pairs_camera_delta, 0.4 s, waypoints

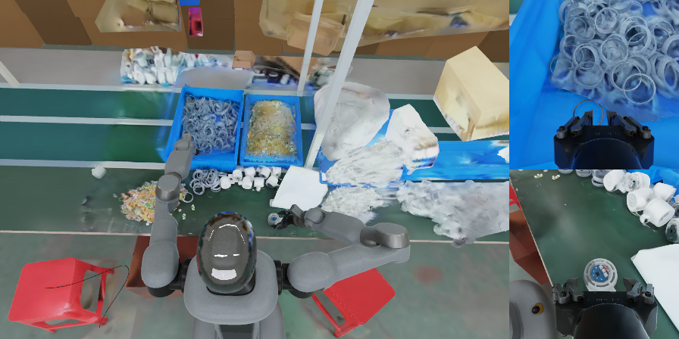R 108 267 1480, -55 15 82, 51 -72 47, 79. L -370 -97 1708, -5 3 100, 100 -3 5, 25. Camera 1427, 2 -54 -84

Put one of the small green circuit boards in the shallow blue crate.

R: position x=+2 y=-34 z=-54 rotation rx=+0.0 ry=+0.0 rz=-0.1 grip=+1 | L: position x=+1 y=-13 z=-153 rotation rx=+7.1 ry=+2.7 rz=+3.6 grip=+1
